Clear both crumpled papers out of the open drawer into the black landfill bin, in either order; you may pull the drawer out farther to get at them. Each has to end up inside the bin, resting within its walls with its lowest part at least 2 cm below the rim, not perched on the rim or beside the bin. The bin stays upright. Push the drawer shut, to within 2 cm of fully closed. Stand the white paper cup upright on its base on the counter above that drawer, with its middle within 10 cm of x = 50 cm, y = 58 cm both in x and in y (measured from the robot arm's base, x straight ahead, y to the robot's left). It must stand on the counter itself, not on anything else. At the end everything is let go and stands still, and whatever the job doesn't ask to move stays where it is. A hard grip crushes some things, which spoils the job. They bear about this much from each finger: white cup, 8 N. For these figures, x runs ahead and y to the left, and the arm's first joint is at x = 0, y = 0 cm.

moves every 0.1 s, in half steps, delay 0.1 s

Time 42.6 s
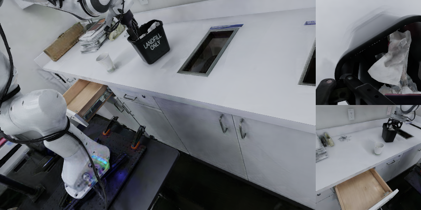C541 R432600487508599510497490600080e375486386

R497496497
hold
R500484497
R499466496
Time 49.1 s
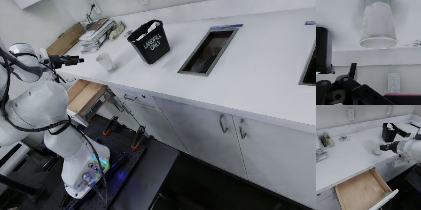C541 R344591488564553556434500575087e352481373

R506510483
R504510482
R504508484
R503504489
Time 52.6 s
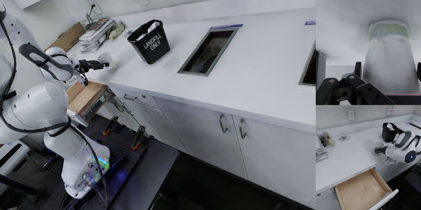C541 R363618501564553556434500575077e350493395

R500510511
R499506507
hold
hold
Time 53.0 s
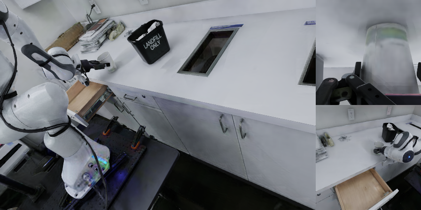C541 R364620503563554556434500575077e349494396

R499496496
R499496496
R499488496
R499480496
R499472496
R500464494
R501456493
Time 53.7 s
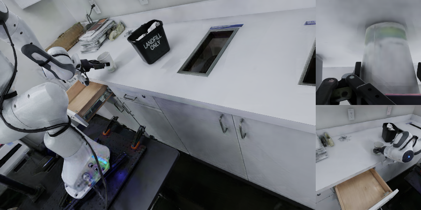C541 R363618504563553556434499575077e349494396

R501452490
R503442486
R503434483
R504448479
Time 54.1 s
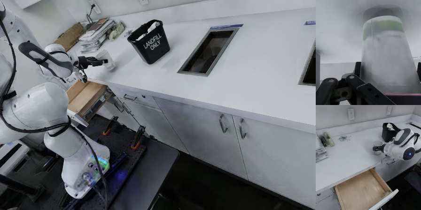C541 R363612506563553557434498575077e350492394

R507464476
R507482473494502497500
R507492473494502497500
R507494476494502497500
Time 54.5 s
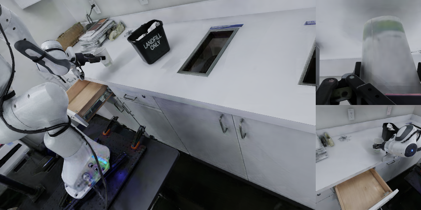C541 R363608506563553557433498575077e351490391

R506492480
R503490486
R501490493
R500494497
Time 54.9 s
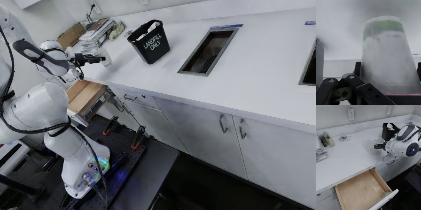C541 R363608503563554556434500575077e352489390

hold
hold
hold
hold
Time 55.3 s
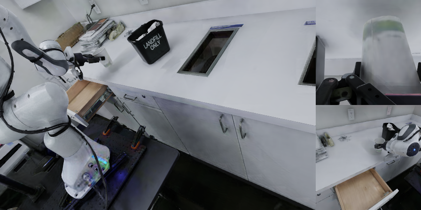C541 R363607502564553556434500575077e352489389

hold
hold
hold
R500502503
R500502503
R500502503
R500502503
R500502503
R500502503
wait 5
R476500518500496500500
R452502534500492500500
R429502548500486500500
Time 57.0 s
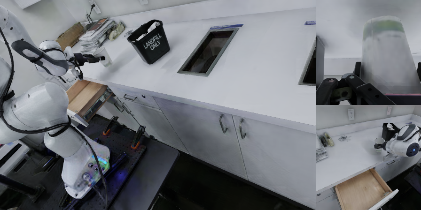C541 R362607504563553557433500574077e351489390

R417504555499484499500
R414506558497484500500
R438506545497488500500
R439506547497488500500
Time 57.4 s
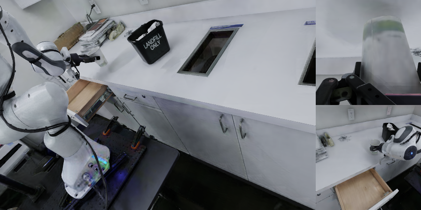C541 R351607510559553561429499570077e348492393

R435506551497486500500
R424506557497484500500
R436506544497486500500
R434510547497486500500
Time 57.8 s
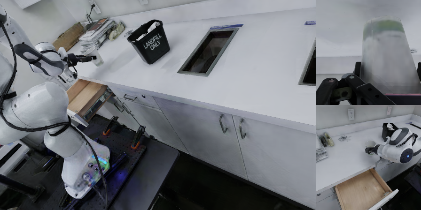C541 R342607517556552564425499566077e346495396

R429512551496484501500
R421512557496482501500
R436510547496486501500
R445520541497486500500
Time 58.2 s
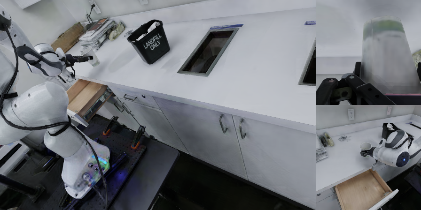C541 R332607523553552567421499562077e343499400

R452530537497486500500
R455534534497486500500
R465526530497488500500
R473524524497490500500
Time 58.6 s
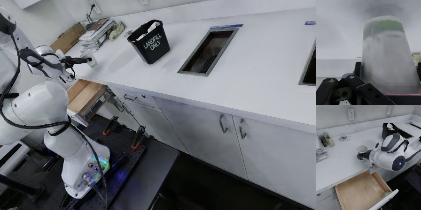C541 R326611527550553569419500559077e340503403

R482522518499490499500
R486522514500492500500
R487516513500492500500
R489514511500492500500
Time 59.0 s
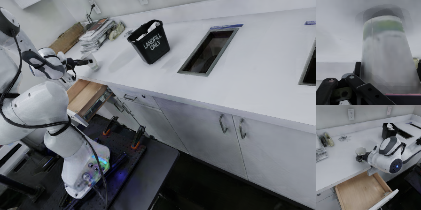C541 R325615528550553569419501558077e339506405

R489512511501492501500
R490514510501492501500
R490516510501492501500
R490514510503494503500
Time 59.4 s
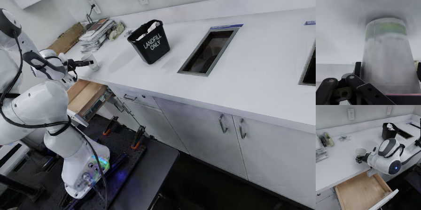C541 R324618528550553569418502558077e338508406

R490508510503494503500
R490502510503494503500
R490498510503494503500
R490498510503494503500
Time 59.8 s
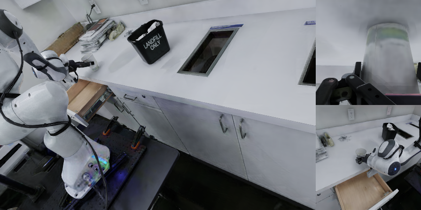C541 R324619529550553569418502558077e338509407

R492498509503494503500
R493498507501494501500
R499500504
hold
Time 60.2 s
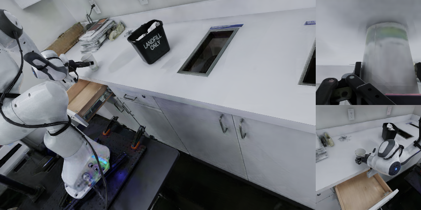C541 R323619529548553570417500556077e338509407

hold
hold
hold
hold
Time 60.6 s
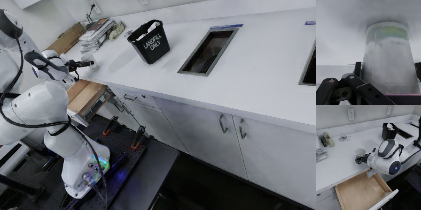C541 R323619530547553571417500555077e338509407

R500500500500500500510
R500500500500500500510
R500500500500500500507
hold
hold
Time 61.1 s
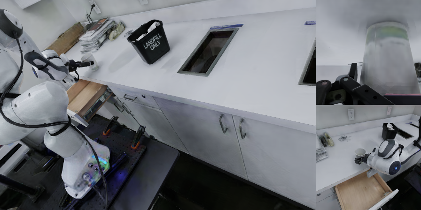C541 R323619530547553571417500555087e338509407

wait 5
R489500480
R474500460
R460500438
R453498417
R463490418
R464488411499504499500
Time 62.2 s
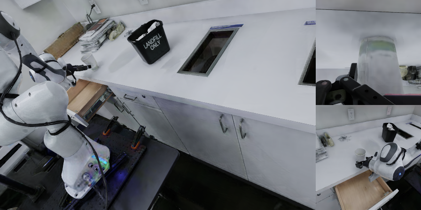C541 R315622523545553572415499553087e335508405

R469490407496506501500
R469494401493508501500
R483492421494508500500
R480494421494508500500
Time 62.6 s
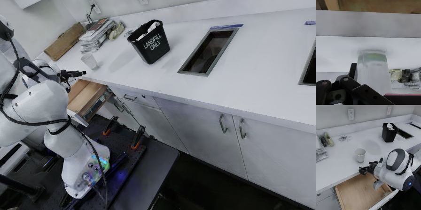C541 R308623514544555571415499553087e333506402

R477496415494508500500
R470500408493508501500
R479496419494508500500
R476496417494508500460
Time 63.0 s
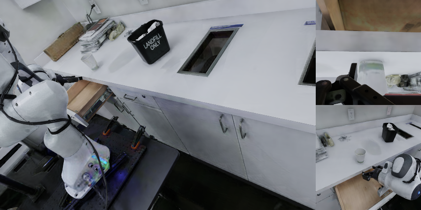C541 R302625505543558569416499554087e331504399

R473496414494508500460
R469500407493508501460
R477496421494506500460
R477496418494506500460
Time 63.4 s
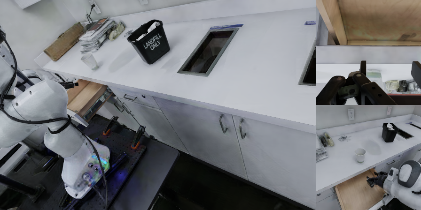C541 R294628495543560567416498555059e329503397

R476496417493508499460
R470498408492508500460
R479494422494508500465
R477496421494506500475
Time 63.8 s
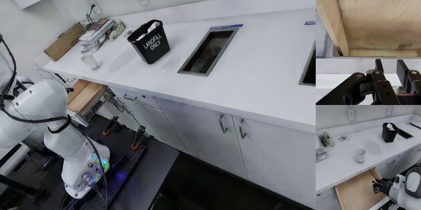C541 R288630485542563565417498556020e327503395

R476496417494506500484
R472500410493506499494
R480494424494506497500
R476496422494506497500
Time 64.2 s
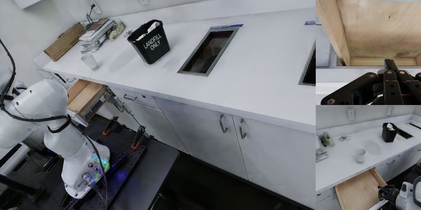C541 R281632475541566563417498556000e324503392

R473500419494508500500
R469504412493508501500
R477502427493506499500
R479516428493506499500
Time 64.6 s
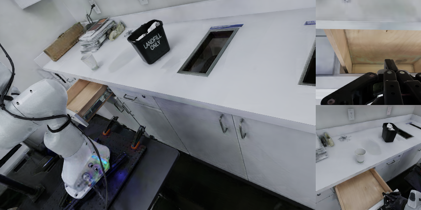C541 R274634465540568561418498557000e322503390

R479528428493508499500
R474542424493508499500
R480534438494508497500
R484548451496506496500
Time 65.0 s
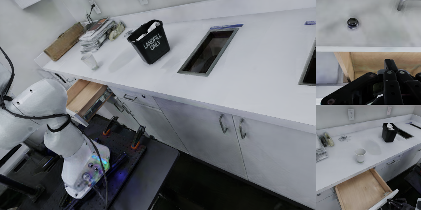C541 R269638456539570559418498557000e319505389

R487560465496506496500
R490568470496506496500
R490566476499506496500
R490558484
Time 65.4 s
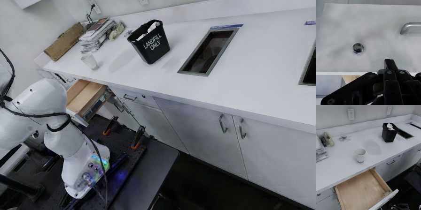C541 R267647450540571557419499558000e315509390

R491546492
R494534497
R496526501
R496518501
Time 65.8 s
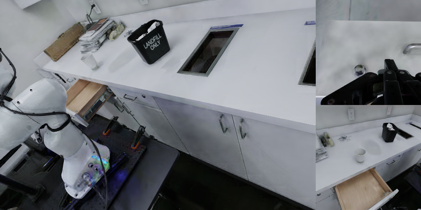C541 R266655448541572556419500559000e312515392

R497516500
R497514500
R499514499e482514490
R499514499e483512489
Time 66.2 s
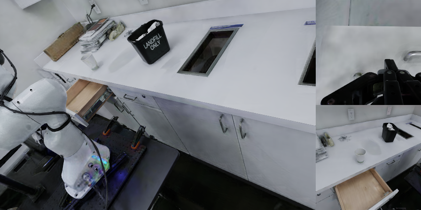C541 R266658448541572557419500559000e310518392

R497508497
R494506494
R494502494
R497500494
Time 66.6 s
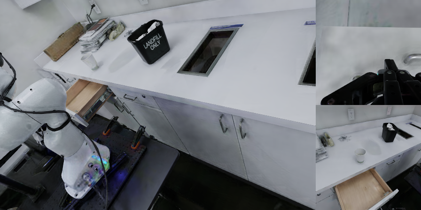C541 R266660449541570558419499559000e308519391

R497500494
R499500493
R499500493
R500500494
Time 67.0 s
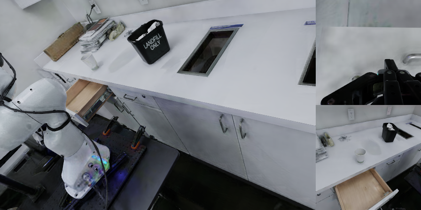C541 R266660449542570558419499559000e308519391

hold
hold
hold
hold
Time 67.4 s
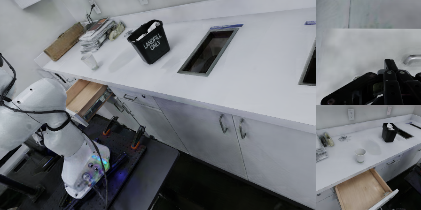C541 R265660448542571557420499560000e308519391

hold
R514500517
R526500534
R541500555
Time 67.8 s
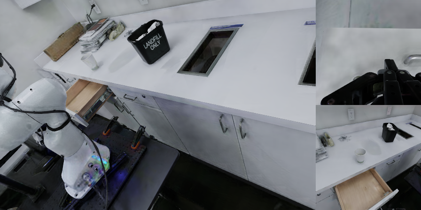C541 R266660449542570557420500560000e308519391

R550500569
R551500573
R554500576
R560496579
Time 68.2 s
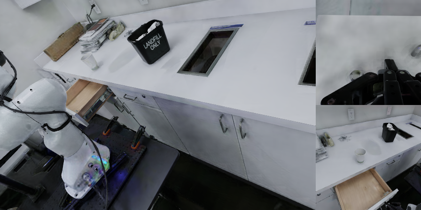C541 R272660458544570556421501561000e310519394

R568494588
R572494592
R575494592
R575492592
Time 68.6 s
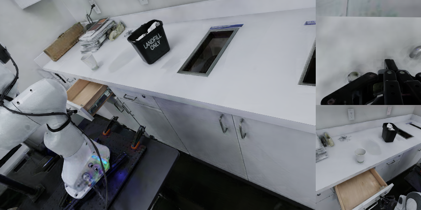C541 R280661468543571556420501561000e314519398

R574492590
R572492589
R572492589
R572494592
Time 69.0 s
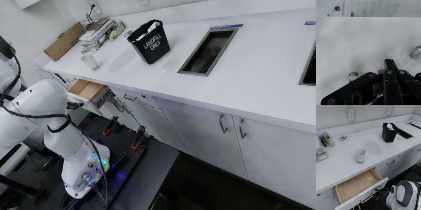C541 R289660480543571556420500560000e318519402

R574496593
R572498595
R572498595
R572500595
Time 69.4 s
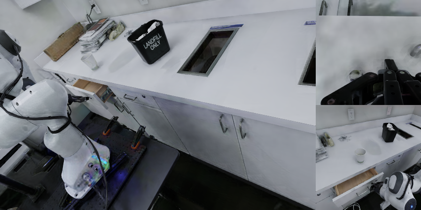C541 R298660492542571556420500560000e322520406

R571500593
R568500590
R565500588
R557500576
